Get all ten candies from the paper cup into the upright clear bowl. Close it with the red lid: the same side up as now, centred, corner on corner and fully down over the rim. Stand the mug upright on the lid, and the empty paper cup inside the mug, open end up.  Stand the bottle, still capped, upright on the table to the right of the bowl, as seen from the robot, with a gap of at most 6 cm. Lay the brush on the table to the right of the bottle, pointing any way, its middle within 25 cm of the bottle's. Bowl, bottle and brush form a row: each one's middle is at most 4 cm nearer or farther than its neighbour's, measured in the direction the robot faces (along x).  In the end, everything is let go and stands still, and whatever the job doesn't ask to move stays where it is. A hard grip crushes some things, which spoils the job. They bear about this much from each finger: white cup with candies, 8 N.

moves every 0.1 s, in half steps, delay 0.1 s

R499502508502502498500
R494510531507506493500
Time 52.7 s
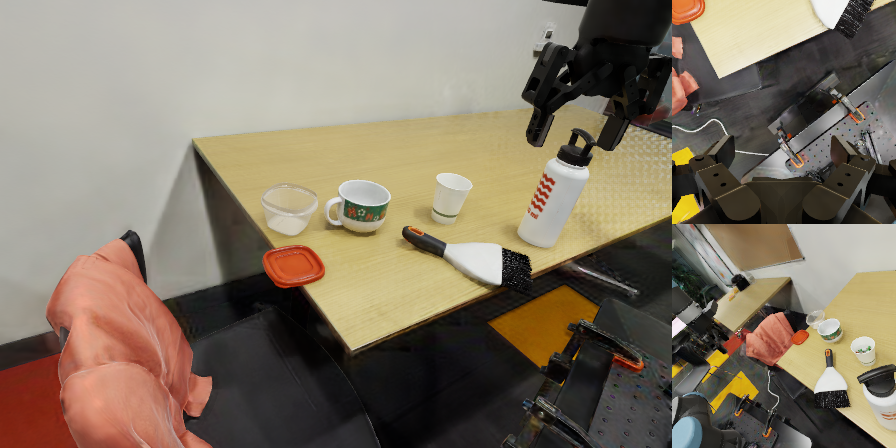C533 R575537358502600499599498514085

R486520564516512486500
R471532603527518478500
R454546639539526473500
R433558668553534471500
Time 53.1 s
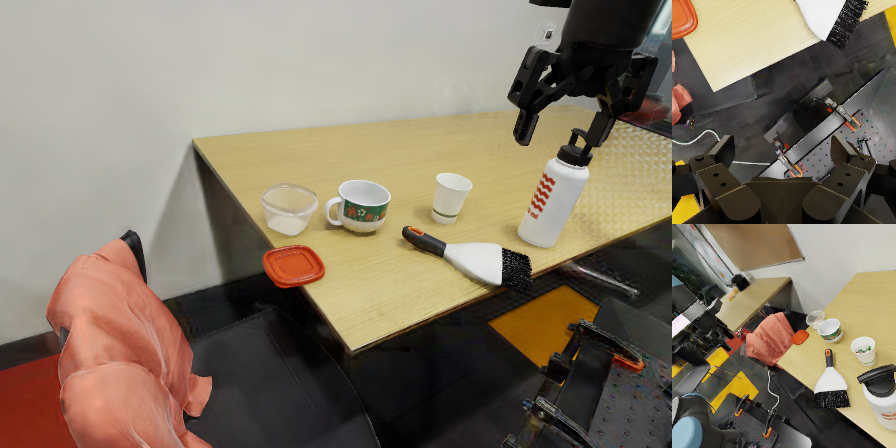C533 R573540367509599507599491509085

R411568683565540471500
R389576686576544476500
R370580676582546481500
R357584656588546491500
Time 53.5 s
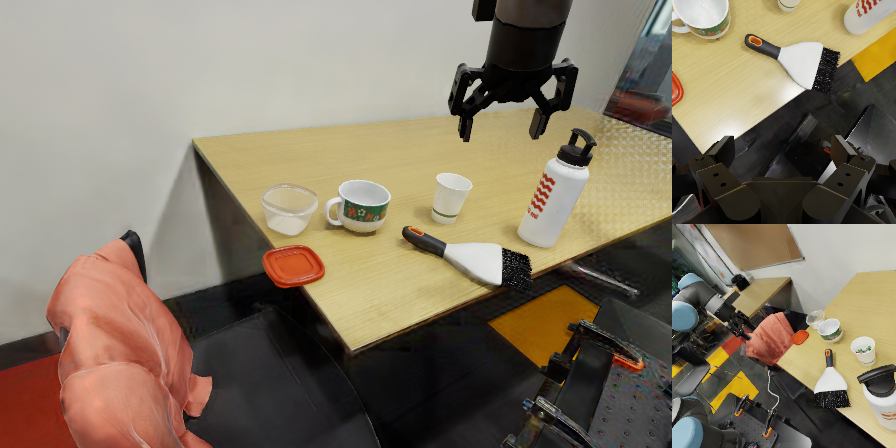C533 R562548389523592530597479488085

R353582628589542499500
R357580597585538505500
R372572567578532510500
R393562542564526512500
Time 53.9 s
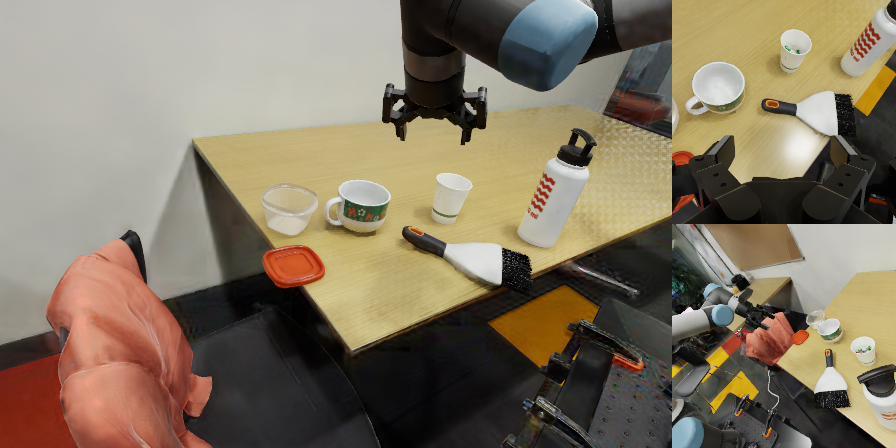C533 R545557405532576556593487465085

R420546524548518510500
R447532511531512508500
R470520504519508506500
R484512502510504503500
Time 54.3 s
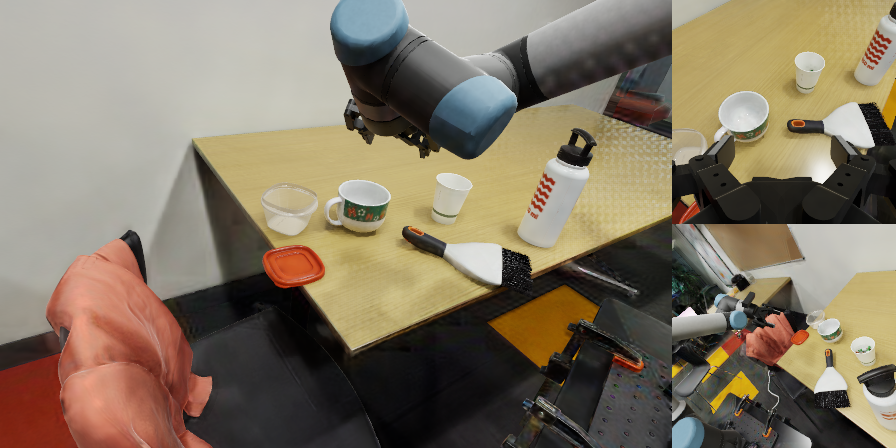C533 R536562408534566568590499457085

R492506501
R496504501
hold
hold
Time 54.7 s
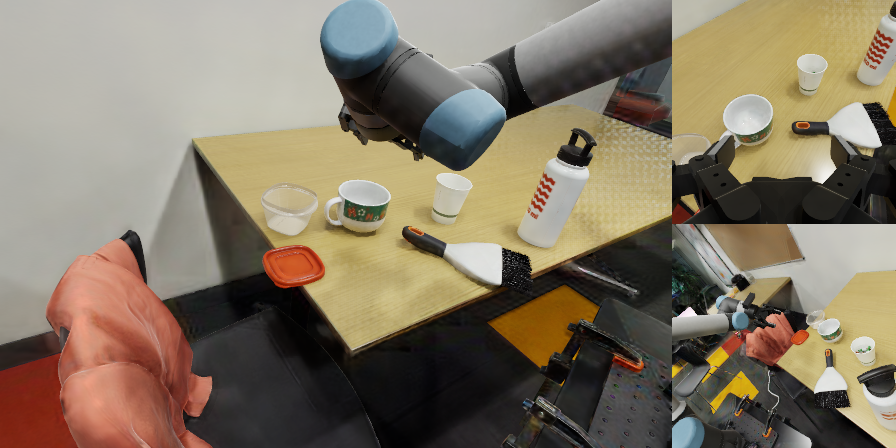C533 R535563408534564569590500456085

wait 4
R503504508
R506516529502502500500
R512534565504504497500
R524556606508508497500
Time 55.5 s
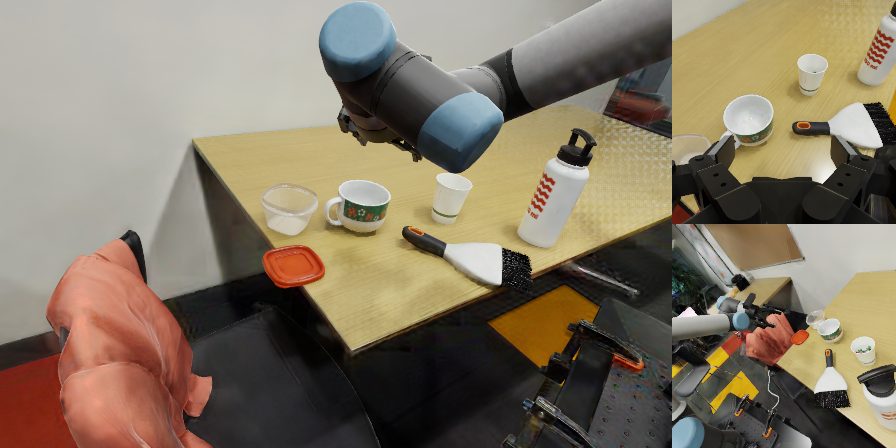C533 R535564410534564569589500455085

R541580644511512494500
R563602675515514494500
R592624694517518492500
R619640700519520489500
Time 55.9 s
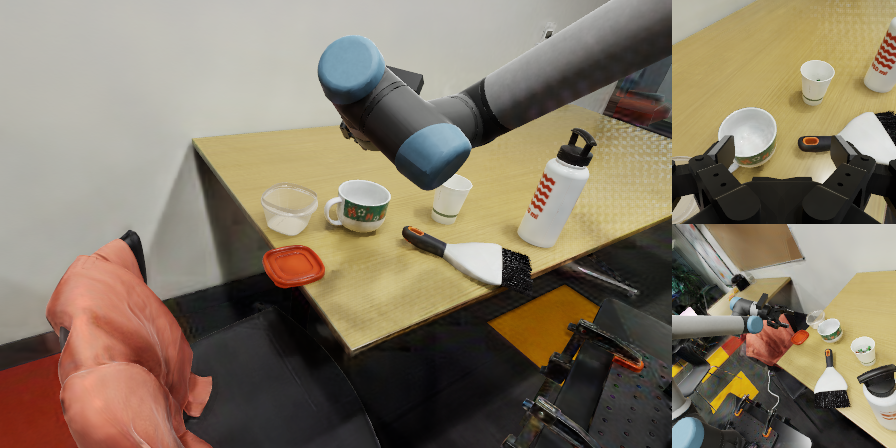C533 R540574428539559570587501451085

R603612654515516492500
R622620645515518490500
R640626633517520488500
R660636626516522486500
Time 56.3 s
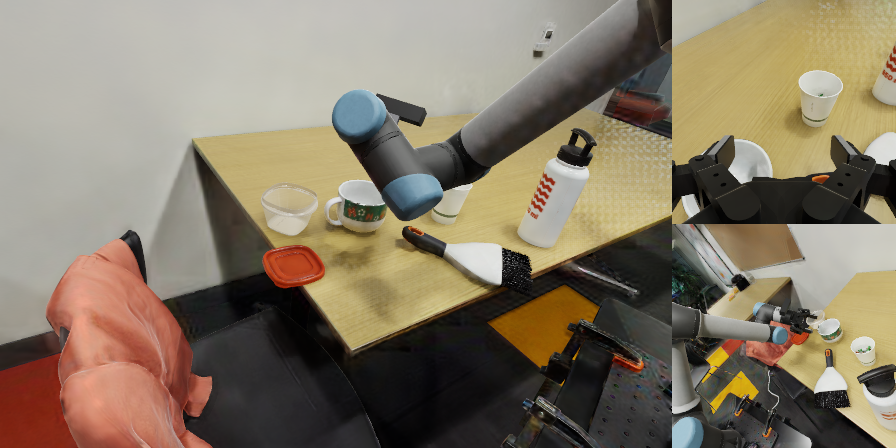C533 R553589448546553571583501445085

R672640613516522486500
R669632591514522486500
R650614565511518489500
R617586543507514491500
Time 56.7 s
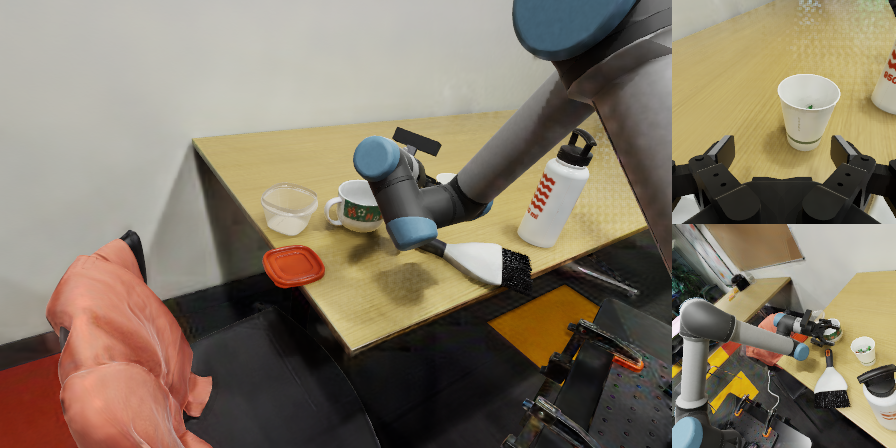C533 R573605461555545570578501438085

R580556524505510493500
R548532514503506496500
R527516507
R515508504
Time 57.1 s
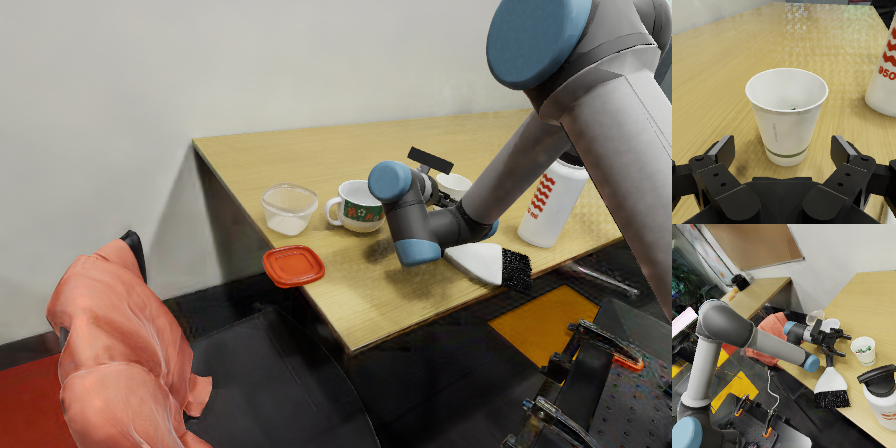C533 R582612464559542569576500435085

R508504503
R504502501
hold
hold
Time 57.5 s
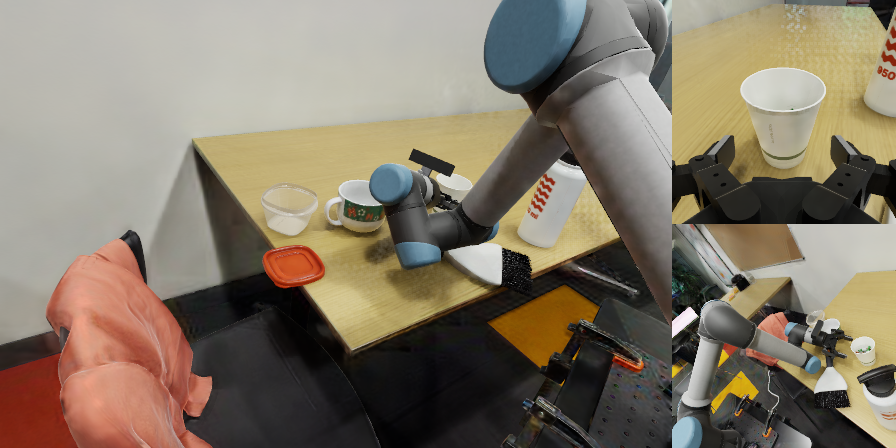C533 R582612464559542569576500434085

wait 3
R503502504
R507504507
R512508515
R517510520
R521514525
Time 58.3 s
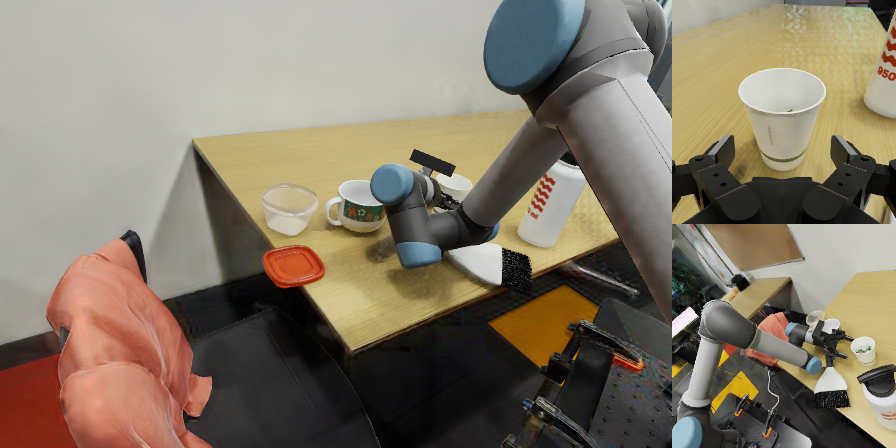C533 R584613465560542568575500434085

R524516527
R524518529
R524518529
R524518529
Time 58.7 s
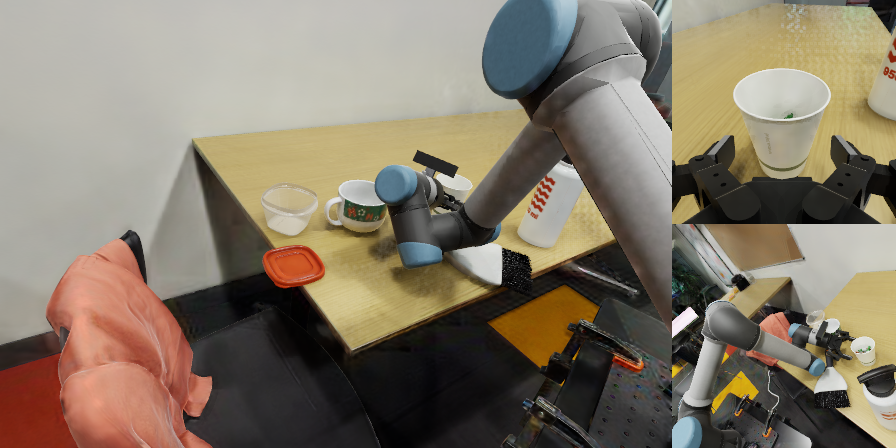C533 R586615468560542568575500434085

R524518529
R524518529
R524518527
R521516525
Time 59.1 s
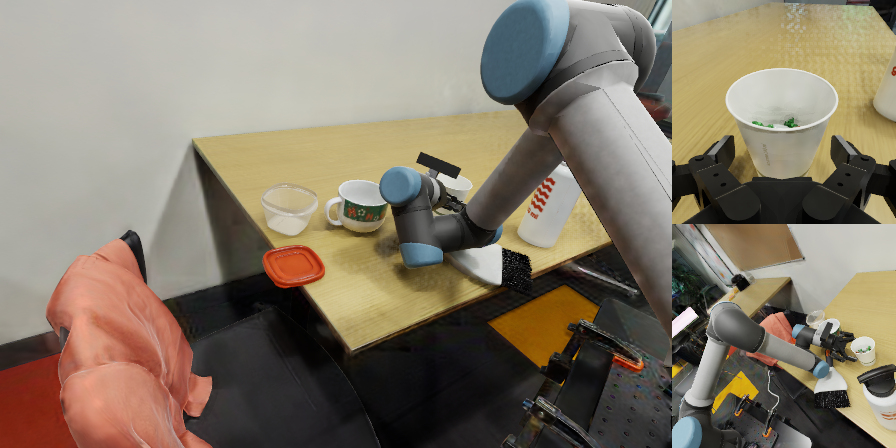C533 R589617472560542568575500434085

R519514522
R514512518
R510508513
R507506509500500500494
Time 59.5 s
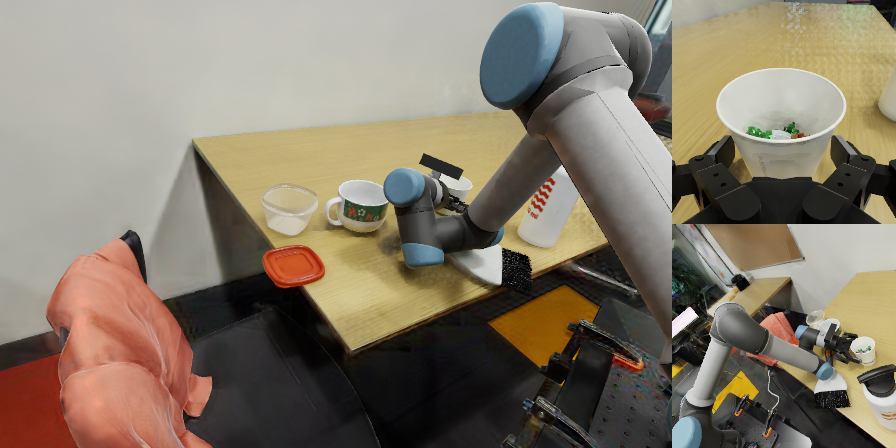C533 R592619474560542568575500434085

R505504507500500500494
R503504506500500500494
R501502504
R500492502
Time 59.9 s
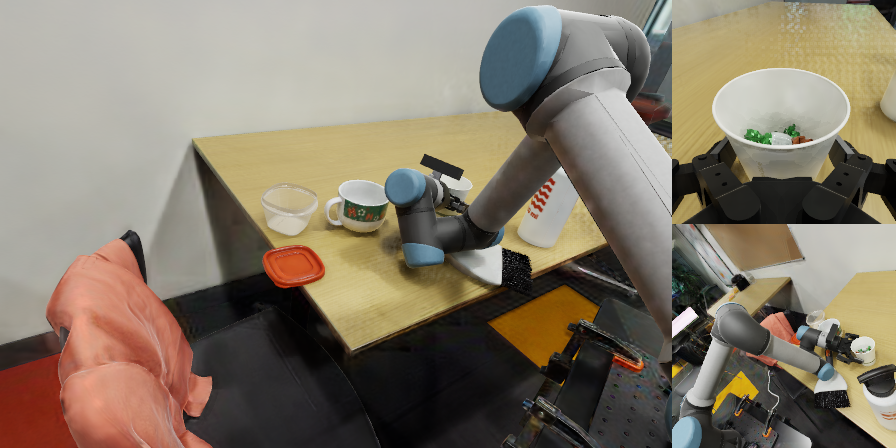C533 R592619475560542568575500434079

R500480500
R500454500
R500428500
R494402499
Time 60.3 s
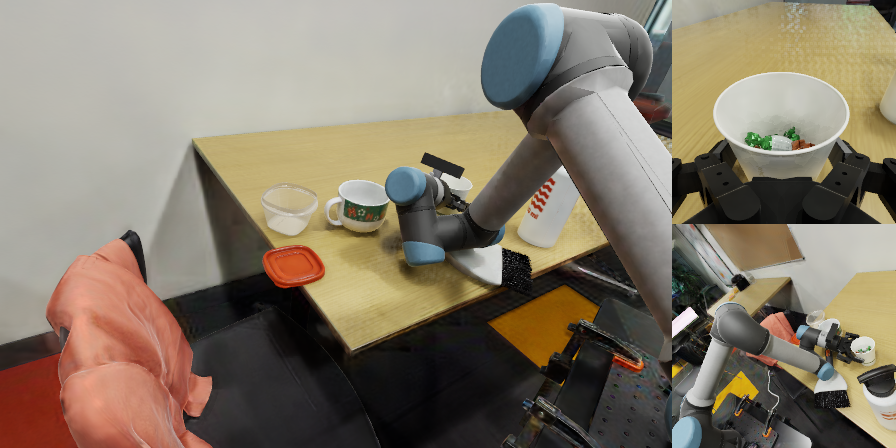C533 R592616475560542568575499434079

R488382498
R469374492
R450372486
R435374480
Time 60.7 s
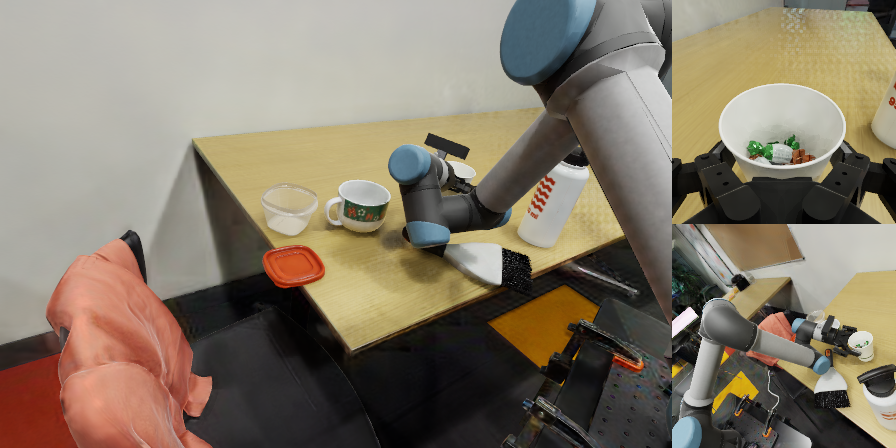C533 R591603475560542568575499434079

R424376476
R420376474
R416376473
R420382474
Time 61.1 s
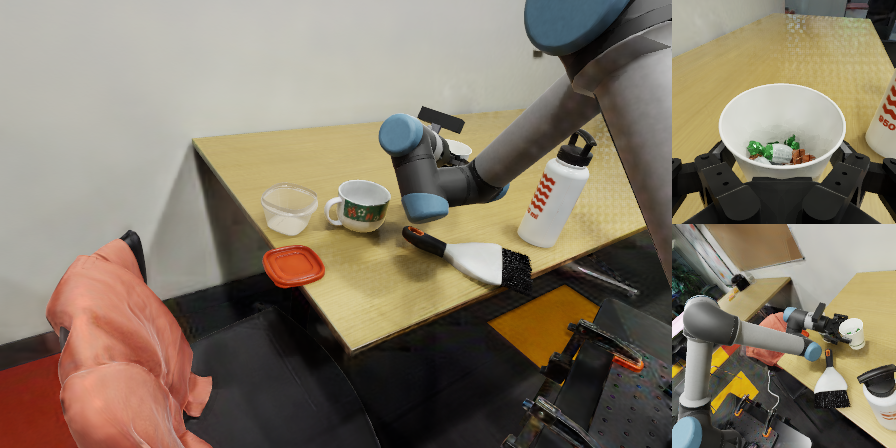C533 R582589472560542568575499434079

R422388476
R437408480
R450424484
R464446489
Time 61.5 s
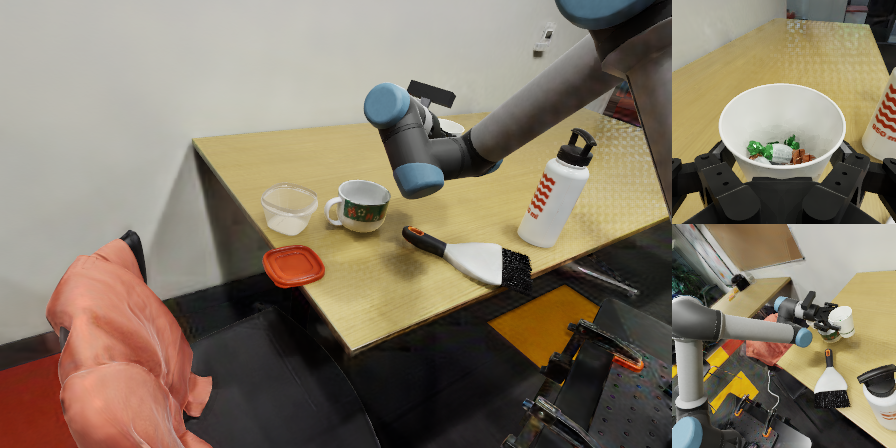C533 R574578470560542568575499434079

R477464493
R485476496
R492484497
R494488499
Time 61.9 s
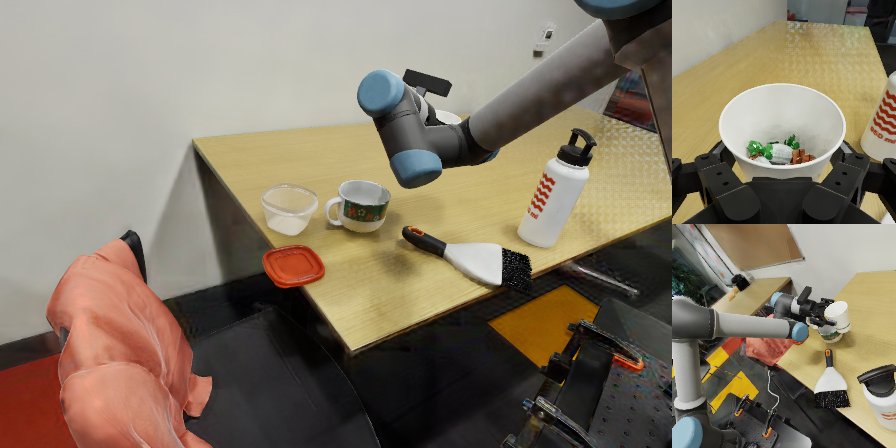C533 R571575469560542568575499434079

R496488499
R496490499
R498492500
R498496500
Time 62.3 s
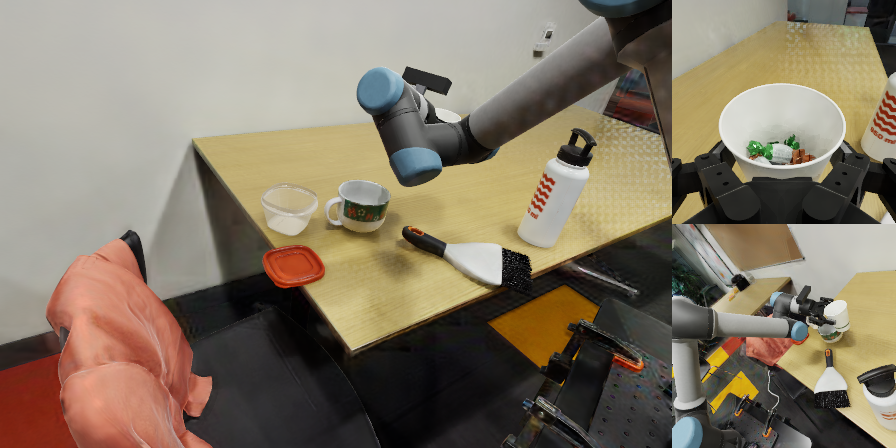C533 R571573469560542568575499434079

hold
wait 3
R486506502503498504500
R441514508510492513500
R374528510522482527500
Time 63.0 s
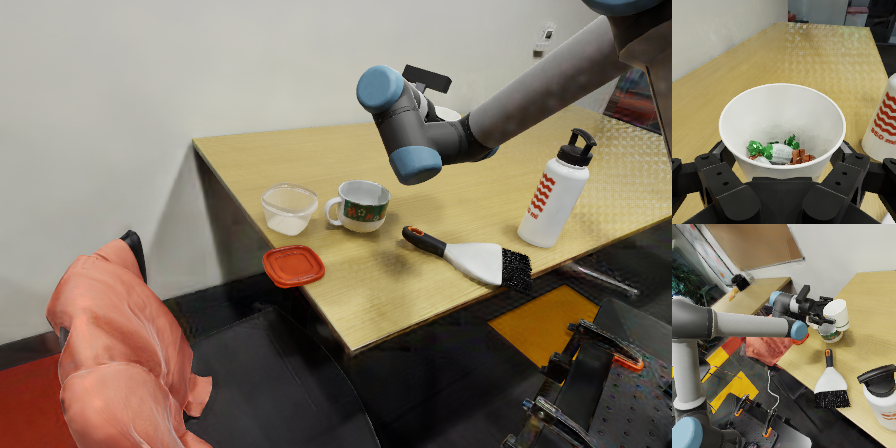C533 R570573469559542569576501435079

R295546509536472544500
R221560494546462559500
R263552491539468549500
R225560465542460559500
